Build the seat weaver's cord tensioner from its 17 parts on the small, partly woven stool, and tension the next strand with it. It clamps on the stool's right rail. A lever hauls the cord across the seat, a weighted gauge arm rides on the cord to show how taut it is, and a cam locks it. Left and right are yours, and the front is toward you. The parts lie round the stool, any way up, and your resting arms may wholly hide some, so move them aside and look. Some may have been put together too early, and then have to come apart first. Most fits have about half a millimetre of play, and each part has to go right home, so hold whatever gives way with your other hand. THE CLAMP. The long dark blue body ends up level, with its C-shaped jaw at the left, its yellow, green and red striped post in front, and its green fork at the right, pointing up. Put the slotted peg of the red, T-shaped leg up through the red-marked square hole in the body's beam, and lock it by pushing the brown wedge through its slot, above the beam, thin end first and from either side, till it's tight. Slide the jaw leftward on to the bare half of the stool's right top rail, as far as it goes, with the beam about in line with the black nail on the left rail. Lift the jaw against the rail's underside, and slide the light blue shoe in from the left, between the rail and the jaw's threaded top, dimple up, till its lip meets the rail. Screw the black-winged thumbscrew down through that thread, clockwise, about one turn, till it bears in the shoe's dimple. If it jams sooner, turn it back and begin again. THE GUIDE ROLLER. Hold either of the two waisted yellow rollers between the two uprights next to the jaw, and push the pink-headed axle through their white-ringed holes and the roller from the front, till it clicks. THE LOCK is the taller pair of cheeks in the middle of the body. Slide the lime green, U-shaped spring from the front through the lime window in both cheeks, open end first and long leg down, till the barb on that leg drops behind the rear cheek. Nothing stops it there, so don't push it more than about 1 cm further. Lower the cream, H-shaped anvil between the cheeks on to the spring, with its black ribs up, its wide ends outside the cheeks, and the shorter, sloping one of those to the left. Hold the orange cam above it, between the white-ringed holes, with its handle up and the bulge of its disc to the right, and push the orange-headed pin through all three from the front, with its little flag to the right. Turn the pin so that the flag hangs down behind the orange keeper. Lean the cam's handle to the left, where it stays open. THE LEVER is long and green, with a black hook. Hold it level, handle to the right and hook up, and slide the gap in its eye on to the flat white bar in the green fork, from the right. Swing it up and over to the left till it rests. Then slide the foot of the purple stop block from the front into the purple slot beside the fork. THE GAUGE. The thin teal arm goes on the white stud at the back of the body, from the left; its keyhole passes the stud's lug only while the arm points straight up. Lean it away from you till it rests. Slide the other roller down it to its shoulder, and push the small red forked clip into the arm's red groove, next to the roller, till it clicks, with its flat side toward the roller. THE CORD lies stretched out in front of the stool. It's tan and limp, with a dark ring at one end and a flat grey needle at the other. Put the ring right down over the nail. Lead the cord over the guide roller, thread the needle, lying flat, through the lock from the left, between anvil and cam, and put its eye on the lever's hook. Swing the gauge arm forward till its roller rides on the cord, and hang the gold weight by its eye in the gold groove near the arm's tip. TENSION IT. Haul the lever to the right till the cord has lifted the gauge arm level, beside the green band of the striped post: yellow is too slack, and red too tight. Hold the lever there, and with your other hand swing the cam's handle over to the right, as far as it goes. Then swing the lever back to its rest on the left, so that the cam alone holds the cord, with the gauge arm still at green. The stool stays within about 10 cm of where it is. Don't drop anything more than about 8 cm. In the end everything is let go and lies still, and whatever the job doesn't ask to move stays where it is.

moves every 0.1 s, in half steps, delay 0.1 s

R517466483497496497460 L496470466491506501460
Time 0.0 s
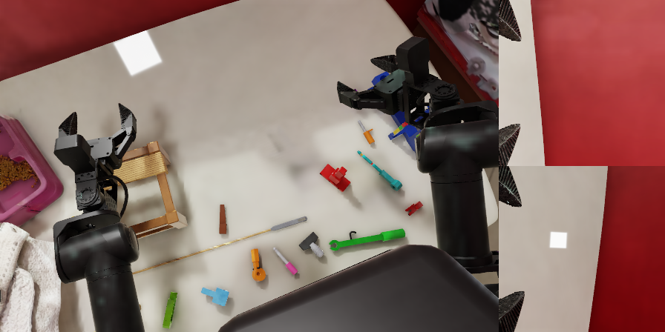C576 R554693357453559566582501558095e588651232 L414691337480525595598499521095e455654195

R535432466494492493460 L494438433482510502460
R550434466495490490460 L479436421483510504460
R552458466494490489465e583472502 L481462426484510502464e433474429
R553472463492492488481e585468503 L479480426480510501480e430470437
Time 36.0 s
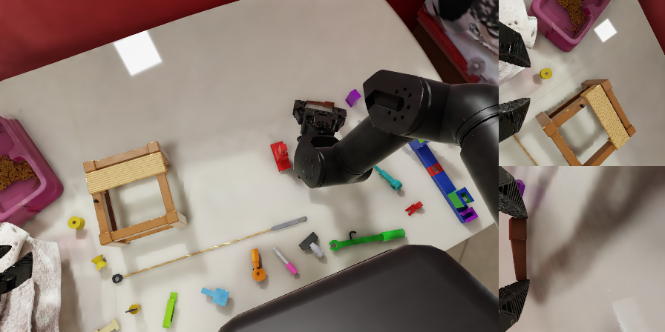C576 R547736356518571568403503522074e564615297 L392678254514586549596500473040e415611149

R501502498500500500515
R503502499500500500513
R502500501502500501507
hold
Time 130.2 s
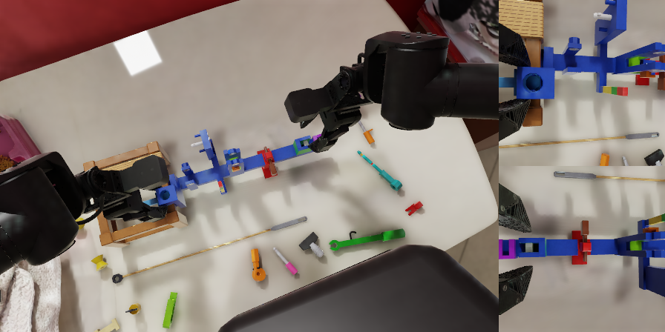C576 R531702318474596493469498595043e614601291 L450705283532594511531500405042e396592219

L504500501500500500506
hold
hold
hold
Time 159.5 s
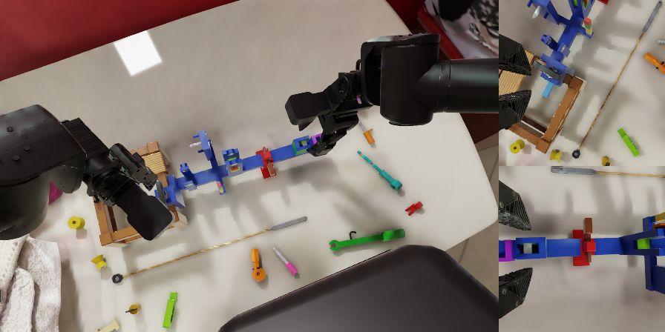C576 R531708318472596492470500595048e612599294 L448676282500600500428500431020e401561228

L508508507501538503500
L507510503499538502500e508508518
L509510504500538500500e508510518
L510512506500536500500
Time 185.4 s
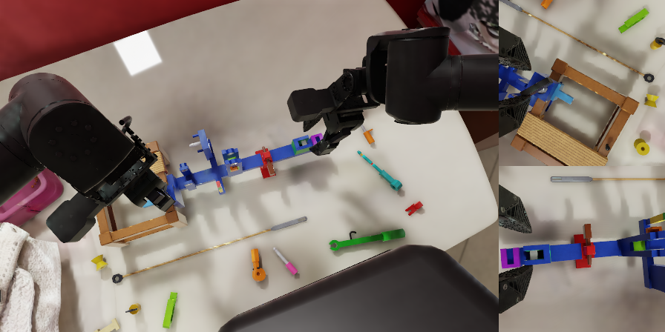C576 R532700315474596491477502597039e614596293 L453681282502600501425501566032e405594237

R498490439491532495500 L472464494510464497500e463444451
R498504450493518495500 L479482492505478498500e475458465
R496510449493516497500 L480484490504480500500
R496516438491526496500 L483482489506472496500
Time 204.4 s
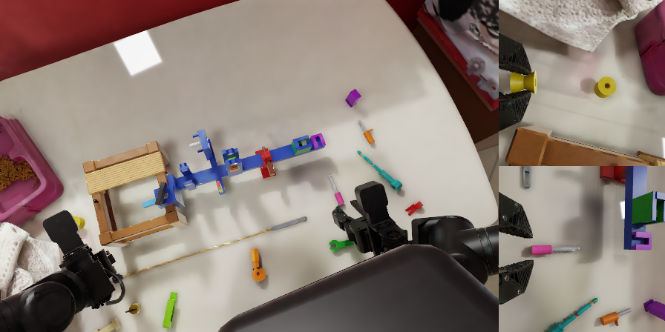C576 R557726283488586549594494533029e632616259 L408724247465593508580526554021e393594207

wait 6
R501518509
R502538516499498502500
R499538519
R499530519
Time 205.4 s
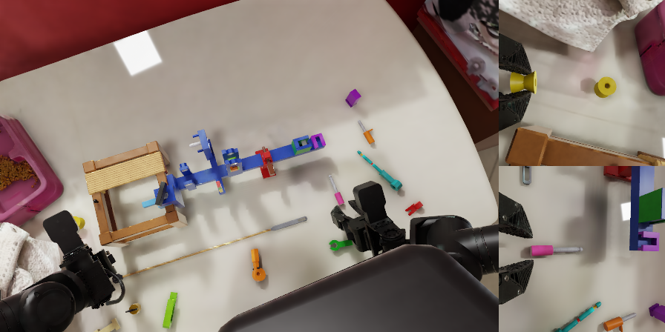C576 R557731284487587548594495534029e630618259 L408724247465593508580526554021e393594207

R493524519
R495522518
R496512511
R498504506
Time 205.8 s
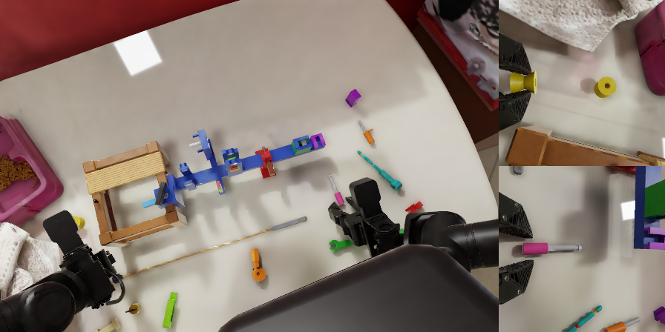C576 R556735287487586549594495534029e629621259 L408724247465593508580526554021e393594207

R502504501501500498471
R502504501501500498471
R506504500499500497479
R511506500499500497486
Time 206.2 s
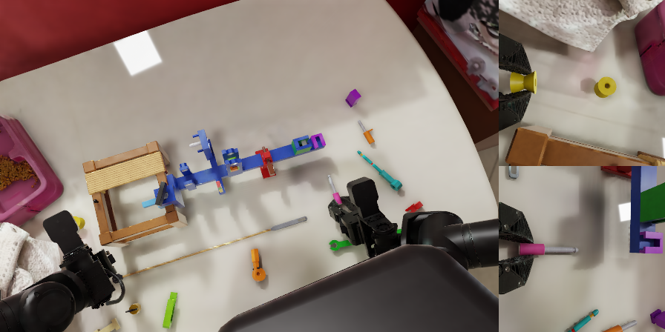C576 R555735287486586550594496534015e628621259 L408724247465593508580526554021e393594207

R511506500499500497486
R511506500499500497486
R511486500
R511466500
R501450503
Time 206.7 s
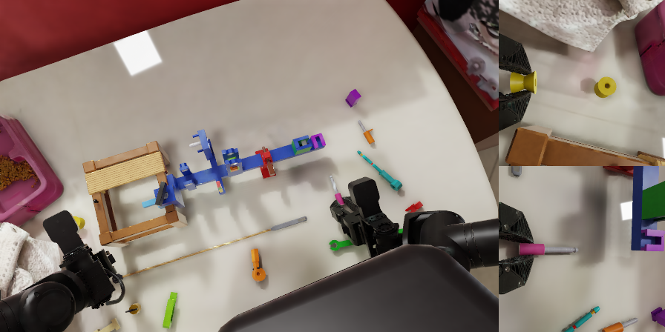C576 R556732287487586549594495534015e629619260 L408724247465593508580526554021e393594207

R499448504
R500466506
R502488507
R500498504
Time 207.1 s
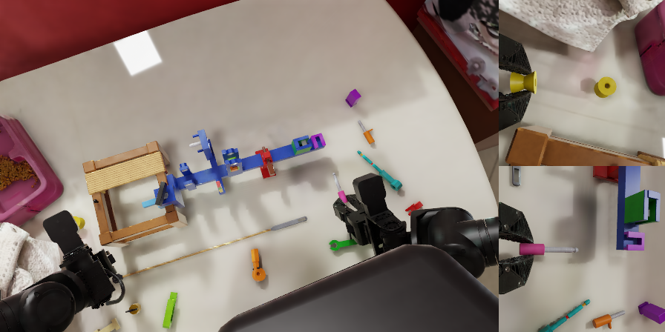C576 R556726287487586549594495534015e632614261 L408724247465593508580526554021e393594207

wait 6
R493456495499500504490
R487414491496500509490
R471396491496500516490
R462398492496500516490
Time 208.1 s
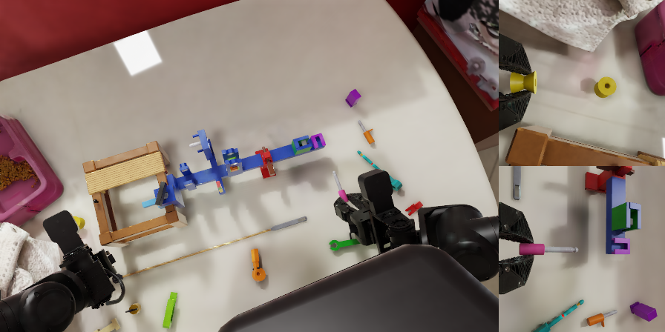C576 R553712285482587547594501534015e635608262 L408724247465593508580526554021e393594207

R448404491495500519490
R439410491493500523490
R429418490493500525490
R421424489492500527490
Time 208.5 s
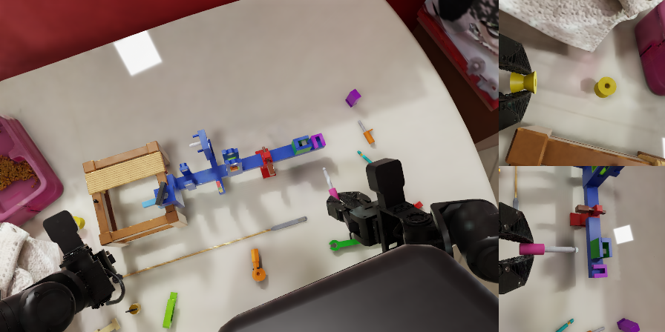C576 R541694283469585542593517533015e638601263 L408724247465593508580526554021e393594207

R421442489493500525490
R429458490496500522490
R432466489494500521490
R428474487493498523490
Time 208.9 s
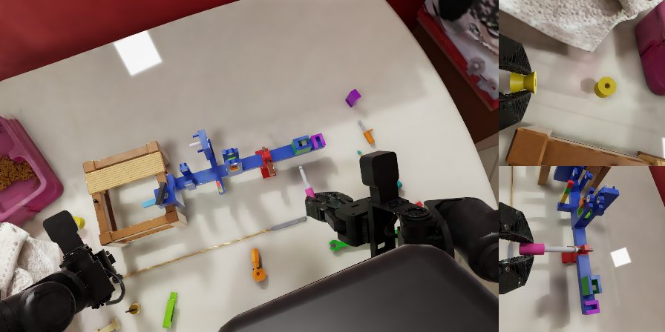C576 R528686280457582539589532532015e637603264 L408724247465593508580526554021e393594207

R424480490493498523490
R428486487493500523490
R427494489493500523490
R427504485491500522490
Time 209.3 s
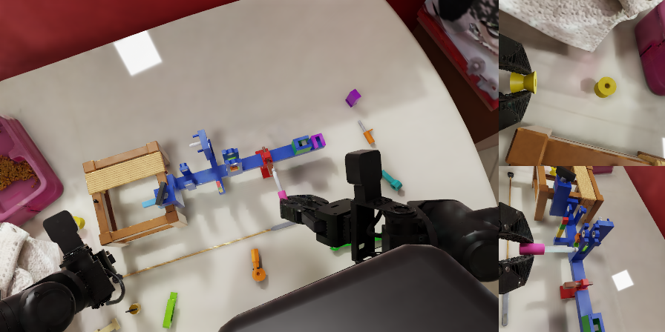C576 R512681278442574534581549531014e632611265 L408724247465593508580526554021e393594207

R427508485491500522490
R427514483492500521490
R431524484492500521490
R431526484492500521490
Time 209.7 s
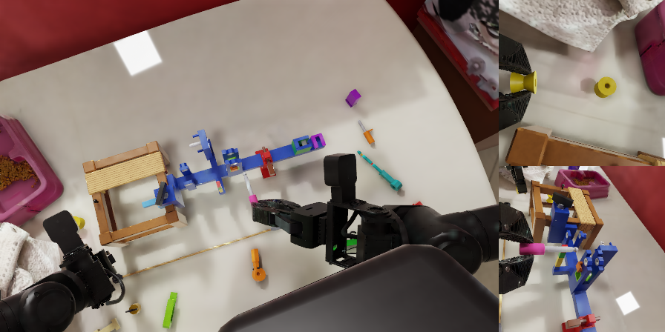C576 R499683276433567531574561529014e626620264 L408724247465593508580526554021e393594207

R437534484491500518490
R436540484491500518490
R439544487494500517490
R442548488494500515490
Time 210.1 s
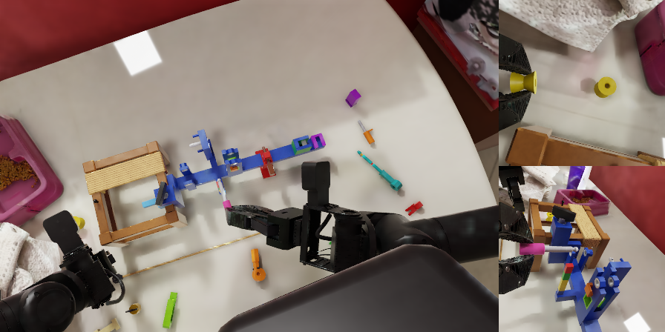C576 R484690274423557527563573525014e617630262 L408724247465593508580526554021e393594207

R448552491493500512490
R452550490494500510490
R469532492498500506490
R477528493499500504490
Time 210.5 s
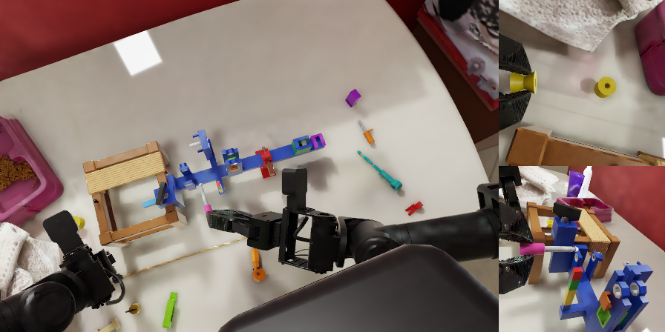C576 R475699273419553526558578523014e610637260 L408724247465593508580526554021e393594207

R477528498
R479528498497500503490
R482522497
R485518501
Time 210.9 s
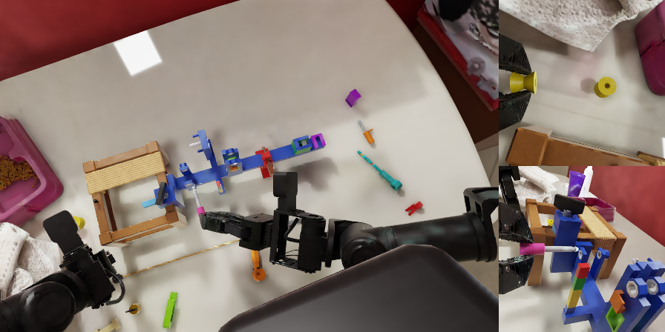C576 R472703273418551525556580522014e606640259 L408724247465593508580526554021e393594207

R487512499
R487510499499500502490
R487512499
R489512502499500502490
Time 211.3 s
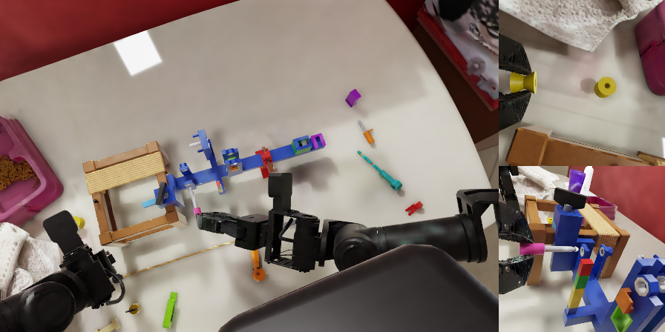C576 R470706273418551525556580522014e603641258 L408724247465593508580526554021e393594207

R489510500
R493506502
R496500499
hold
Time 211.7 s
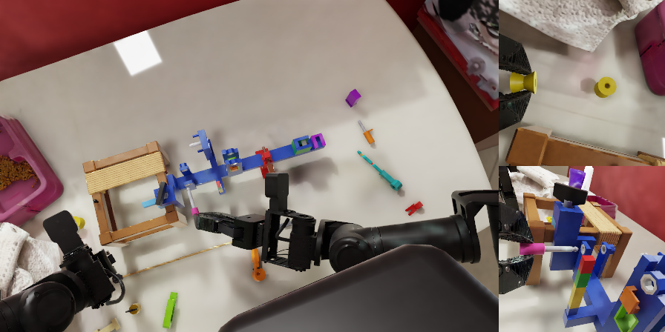C576 R468708274417550525555580522014e602642258 L408724247465593508580526554021e393593205

hold
L501460496
L503420493
L507402488
L512402481
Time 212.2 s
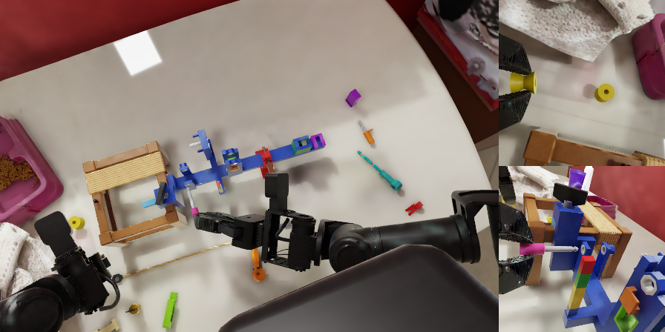C576 R468708274417550525555580522014e602642258 L408714245464593507580527554021e392590198

L515404473
L514404475
L507400492
L503396508
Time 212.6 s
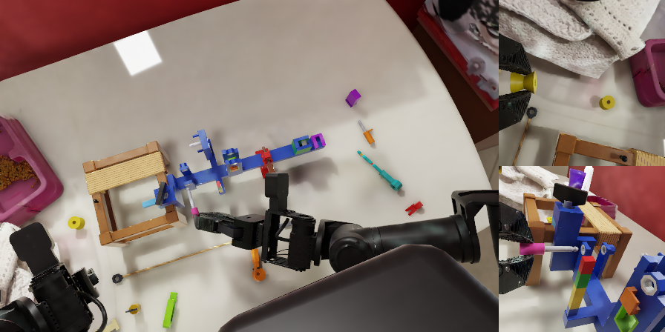C576 R468708274417550525555580522014e602642258 L411692237465593506580527554021e394587174

L492398531
L486404546
L480404552
L481404550
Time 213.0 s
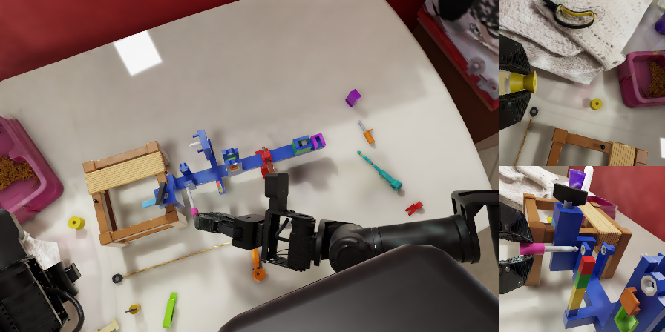C576 R468708274417550525555580522014e602642258 L410673243466594506580526554021e396588168

L484442535e492482516
L491478518e495486509
hold
hold
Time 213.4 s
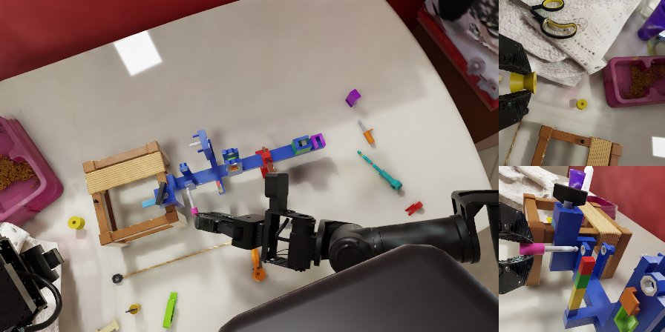C576 R468708274417550525555580522014e602642258 L407666247464593508580526555021e395586170

hold
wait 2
L500502504e499500502
L498502512502500501490e498498506
L491504522506498500490e497496507
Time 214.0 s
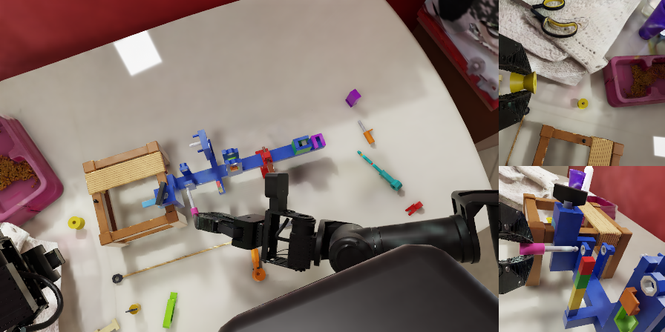C576 R468708274417550525555580522014e602642258 L408666248465593509580525554021e395586170

L486504535511498500490e497496507
L482506547513496499490e495496513
L478506558518496498490e493494519
L473504571520496499490e493492523
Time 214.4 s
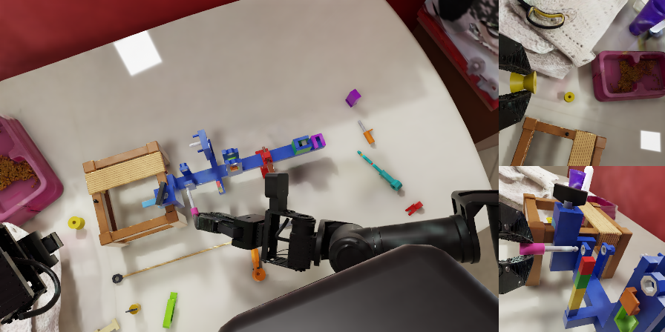C576 R468708274417550525555580522014e602642258 L406667256466592516579519558021e394585173

L469502580522498500490e491492529
L466496594527500502490e492494531
L464490604532500501490e491494533
L464484615533502502490e492492538
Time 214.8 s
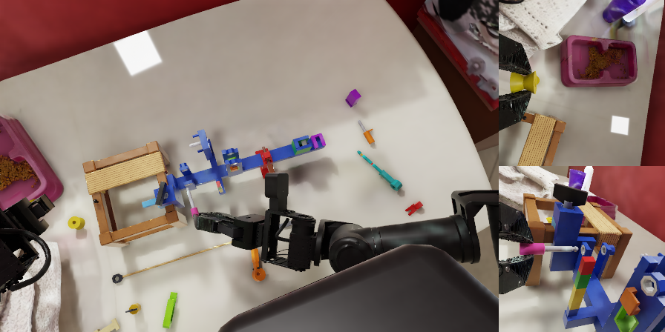C576 R468708274417550525555580522014e602642258 L400666275466588533579508561021e393583178

L463474625535506503490e492490542
L467464631539512504490e493490545
L468448638542516508490e494490543
L478434640544520508490e496492548
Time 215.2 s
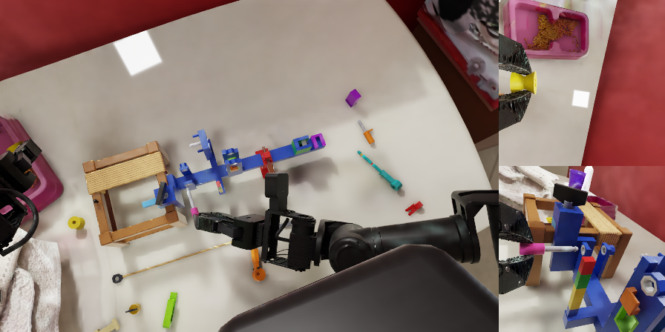C576 R468708274417550525555580522014e602642258 L394660302468574559583493555021e391581187

L491422640543526510490e498492551
L506414635544530513490e499492553
L522404631545536515490e501494554
L545404616543542517490e503494555
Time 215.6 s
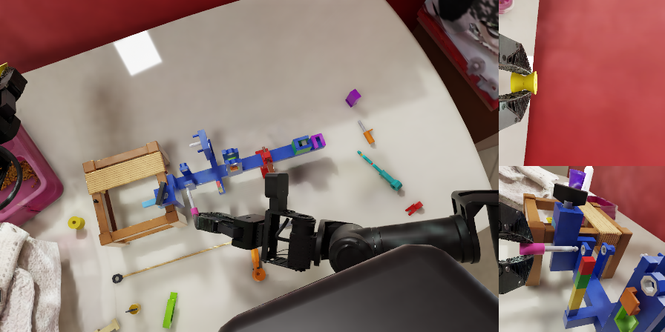C576 R468708274417550525555580522014e602642258 L395639335482543588595484527021e391580198

L565402602542548518490e504496555
L587404585539552521490e508496557
L606414564536556524490e510496557
L625422542534562528490e512496558
